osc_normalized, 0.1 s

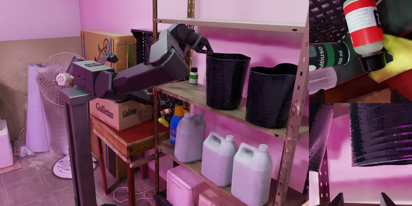R 373 -408 667, 78 -31 -55, 41 91 7, 32. L 622 297 128, 61 50 -62, -31 -56 -77, 58. Camera -502 -1208 848, 55 76 -34, 81 -59 0

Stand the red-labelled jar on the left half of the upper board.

[0.000, 0.000, 0.000, 0.000, 0.000, 0.000, 0.28, 0.000, 0.005, -0.009, 0.001, 0.001, 0.005, -0.15]
